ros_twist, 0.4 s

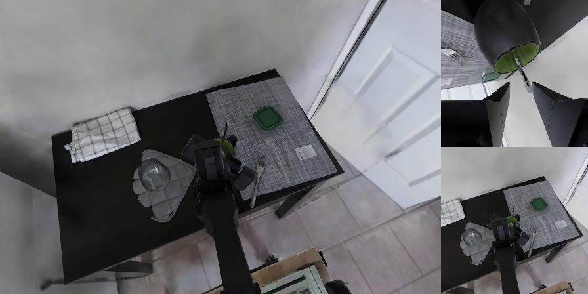R 441 -108 157, 73 -38 -57, 65 65 40, 31. Camera 150 0 768, 44 -15 -89, -33 -94 0

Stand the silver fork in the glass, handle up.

twist: {linear: {x: -0.012, y: -0.014, z: -0.003}, angular: {x: 0.68, y: -0.28, z: -0.50}}
gripper: {position: 0.031}
